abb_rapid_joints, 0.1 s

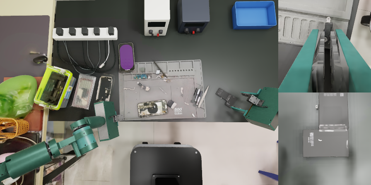R joints -84 73 96 -82 38 72 -51, 482 -279 72, 27 39 -88, 82 -57 0, 71. L joints 45 61 -5 -72 -62 47 17, 404 259 15, 5 -28 -96, -98 -19 0, 5. Camera 421 140 814, 13 3 -99, 1 -100 -3
T_ROB_R: MoveAbsJ [-83.6,73.1,95.8,-82.1,38.5,71.9,-51.2], vmax, fine, tool0;
T_ROB_R: g_MoveTo 71.0;
T_ROB_L: MoveAbsJ [44.7,61.0,-5.5,-72.2,-61.9,47.0,17.3], vmax, fine, tool0;
T_ROB_L: g_MoveTo 5.2;

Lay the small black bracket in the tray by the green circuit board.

T_ROB_R: MoveAbsJ [-84.0,73.2,95.8,-81.9,38.5,71.7,-51.2], vmax, fine, tool0;
T_ROB_R: g_MoveTo 71.7;
T_ROB_L: MoveAbsJ [44.3,60.4,-5.9,-74.1,-61.6,48.2,16.3], vmax, fine, tool0;
T_ROB_L: g_MoveTo 0.2;
